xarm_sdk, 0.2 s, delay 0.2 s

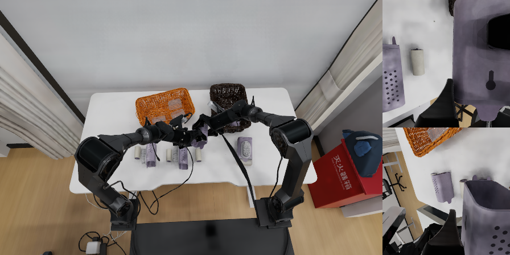R 316 -6 182, -2 73 -69, -15 -68 -71, 63. L 260 6 193, 20 -66 -72, 2 -73 68, 72. Camera -148 47 1014, 50 -2 -87, -1 -100 1
right.set_servo_cartesian([315.6, -6.0, 181.5, -133.9, 7.3, -5.3])
right.set_gripper_position(537)
left.set_servo_cartesian([259.8, 6.4, 193.3, 136.7, -7.8, 8.7])
left.set_gripper_position(616)

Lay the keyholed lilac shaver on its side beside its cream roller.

right.set_servo_cartesian([316.5, -6.0, 180.9, -133.9, 7.1, -5.3])
right.set_gripper_position(0)
left.set_servo_cartesian([260.5, 7.0, 193.5, 136.7, -7.9, 8.8])
left.set_gripper_position(266)
